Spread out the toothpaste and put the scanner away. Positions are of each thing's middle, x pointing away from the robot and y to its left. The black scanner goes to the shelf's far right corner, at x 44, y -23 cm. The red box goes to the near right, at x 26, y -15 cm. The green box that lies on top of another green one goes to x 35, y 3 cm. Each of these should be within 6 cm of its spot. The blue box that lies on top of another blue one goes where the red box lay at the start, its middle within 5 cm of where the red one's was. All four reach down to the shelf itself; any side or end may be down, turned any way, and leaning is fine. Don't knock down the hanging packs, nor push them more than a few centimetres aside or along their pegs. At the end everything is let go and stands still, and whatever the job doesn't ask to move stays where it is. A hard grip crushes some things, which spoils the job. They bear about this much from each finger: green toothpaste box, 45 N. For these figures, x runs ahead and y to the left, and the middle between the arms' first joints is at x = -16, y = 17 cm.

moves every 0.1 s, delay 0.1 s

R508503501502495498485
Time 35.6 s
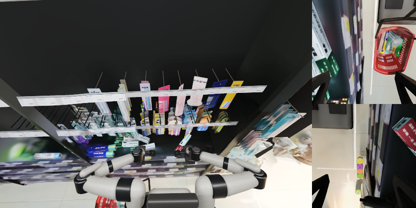C548 R553761345498600500497500600089e611674292 L464761347499600504501504400089e411674291

R515504502504490496485
R534510502507482490484
R548512506510475487493
R557515505511471485500e500475471
R560515507513470484500e498479474
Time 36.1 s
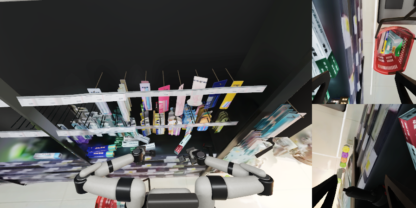C548 R568768347510598514460491591066e612669284 L464761347499600504501504400089e411674291

R559512510514469484500
R556511511514469485500
R556514506513469485500
R555517503512469485500
R552517503511470485500
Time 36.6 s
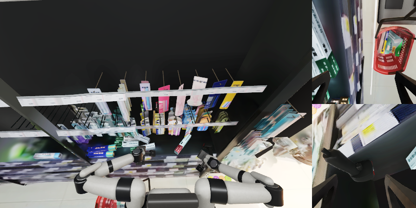C548 R594773352518587545418488556066e611664276 L464761347499600504501504400089e411674291

R549518500510471486500
R535515499507478490500
R523511499504485493500
R505506501502492498500
R498503500
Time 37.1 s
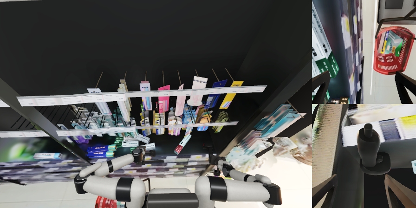C548 R614780354513576564402500520066e612668277 L464761347499600504501504400089e411674291

R497501500
hold
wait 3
R499508507500499500500
R500516514500498500500
R499528525500496500500
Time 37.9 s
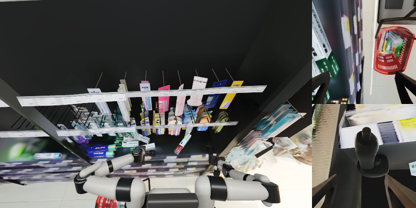C548 R614783355512577563402500518066e612671281 L464761347499600504501504400089e411674291

R498533534500495501500
R497532530500496501500
R496529522499497501500
R498520512
R500512509
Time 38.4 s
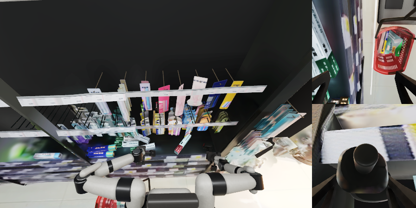C548 R614795368508576564401500513066e611683291 L464761347499600504501504400089e411674291

R500505505500500500460
R500502503500500500460
R500500501500500500460
R501500501500501500461
R501500501500501500461
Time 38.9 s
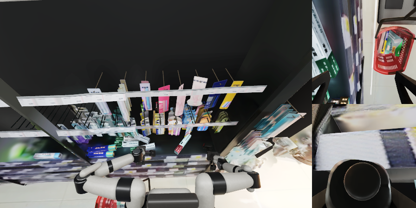C548 R613798369508576564401500512040e610685293 L464761347499600504501504400089e411674291

R501500501500501500461
R501494501
R501488500
R502484499
R504480502
R504486502
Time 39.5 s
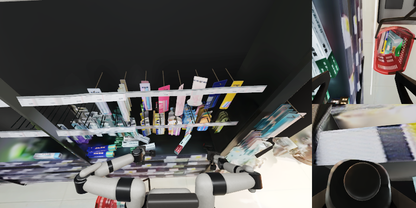C548 R613795369507577564401499512040e611684292 L464761347499600504501504400089e411674291

R504493501
R503498499
R502498500
R502498500
R502498500
R502498500
R502498500
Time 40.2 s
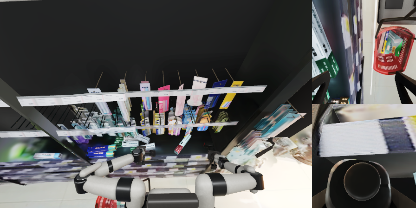C548 R614792369508577564401500513040e611682291 L464761347499600504501504400089e411674291

R501499501
hold
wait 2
R499500510
R498500520
R496499543
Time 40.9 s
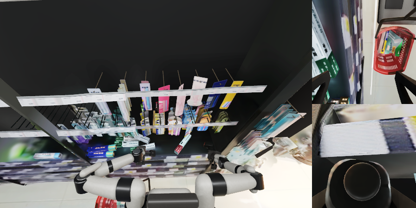C548 R613793370508578562401500513040e609683294 L464761347499600504501504400089e411674291

R495497561502499500490
R490498570502498501490
R484502569501497503490
R484506561500497502490
R485509551500497502490
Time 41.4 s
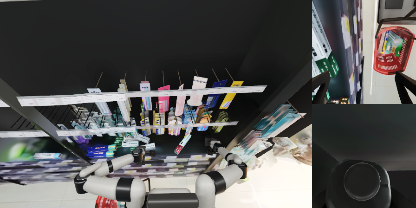C548 R614791400510576564401501514040e602692307 L464761347499600504501504400089e411674291

R486516529499498502490
R488518514
R491517502
R495512500
R497506499500499501529
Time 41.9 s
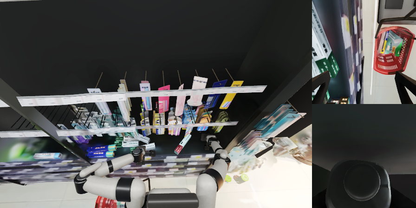C548 R611797411508577564401501512040e590702318 L464761347499600504501504400089e411674291

R499501501501499501529
R498501500501499501527
R498501500500499501507
R498502499
R498502499
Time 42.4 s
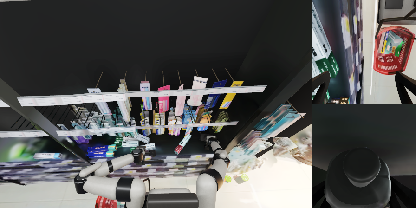C548 R611797412508576564401500512068e589703319 L464761347499600504501504400089e411674291

R498502499
hold
hold
hold
hold
R499496496 L496505508503502500485
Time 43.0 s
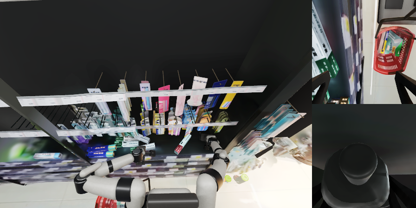C548 R610797412507576564401500512068e590702318 L464761347499600504501504400089e410674291

R499491493 L491509516507504501485
R501480485 L481520532514508502493
R505466484501502498500 L474528542519511502500
R496464480502505498505 L468535546521512503500e499512500
R487470479502508498505 L468535548522512503500e500516504
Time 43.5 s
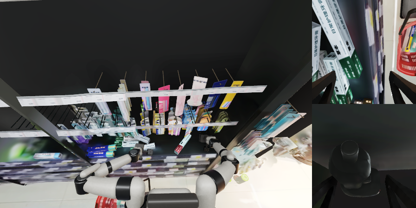C548 R607788404507577564401499513069e598693311 L455770364499595530486530406073e410678291

R465483476500511499505 L470522549522513502500
R452490476500514499500 L477511549522514501500
R443494476500515500500 L481501537517510501500
R443495476500515500500 L487498525511507501500
R445496475499516499500 L499498511505504500500
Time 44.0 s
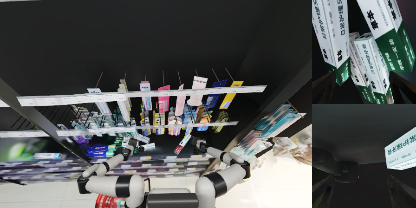C548 R585783394520576562405499532073e603685305 L443775383503582558469555423073e410683292

R441497475499515500500 L499499505
R437498475499515500500
R438499473499515500500
R439501473498513500500
R441502473498512501500
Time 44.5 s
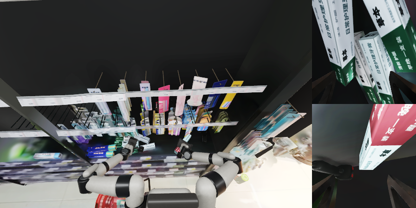C548 R554780382538576553419500558073e596691312 L442775385504580560467558425073e410684292

R457501480499509501500
R470501485499506500500
R489502490499504499500
R498503494
R504503496
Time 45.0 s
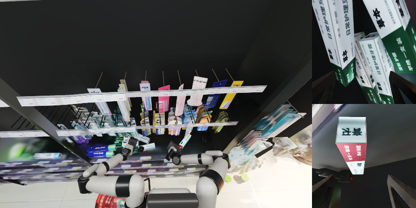C548 R539780377541576550424498565073e588697318 L443775385504580560467558425073e410684292

R505503495
R505503496
R504503496
R503502497
R502502498
R501501498
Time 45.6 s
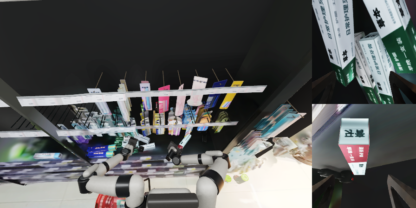C548 R540780376542576549425499566073e588697318 L442775385504580560467558425073e410684292

hold
hold
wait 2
R505507505 L505503509500501500500
R511515510 L510506518499502500500
R519527517 L518510531498503500500
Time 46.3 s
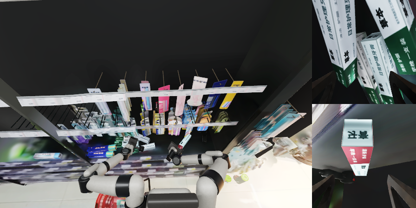C548 R542782376543576549425500566073e588698318 L443775388504579561467558426073e411686294

R522532522 L524515537497504500500
R520530520 L524517532498503499500
R513526514 L522518523498503499500
R503516511 L513516512498502500500
R498510508500498502500 L508512507
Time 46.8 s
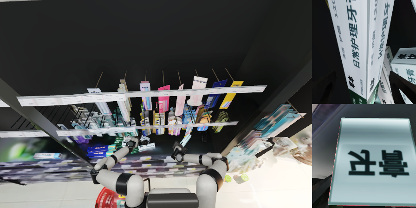C548 R553796384545576548426501567073e588704317 L451781403506580560464558427073e417696304

R497504506500498502494 L504507502498501500494
R496501504500499502494 L502505499498501499494
R496500503500500502488 L500504498499500500488
R496500503501499501488 L499504499499500500488
R496500503501499501488 L499504499499500500488
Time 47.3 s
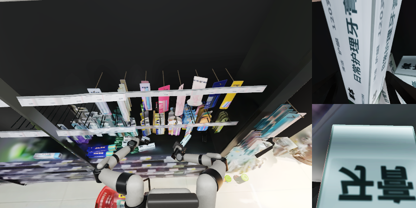C548 R553798385544576548425501566057e587706317 L453784405507580559463557427056e419699306

R496499503501499501488 L499503499499500500488
R497499502500500501488 L499502499499500500488
R498499502500500501488 L499502499499500500488
R499493501500500501488 L499495496499500500494
R499487500500500500488 L499487493499500500494
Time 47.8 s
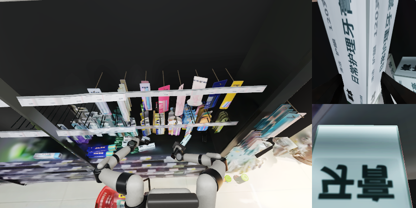C548 R552798386543576548425500566038e587705317 L453784405507580559464557426048e419699306

R501484500500500500488 L502484486499500500494
R502481502501500499488 L499484483500500501488
R504488501500501499494 L498489490500500501494
R504495499499501499494 L497493498501499500488
R503498499499501499494 L498495501501499500494
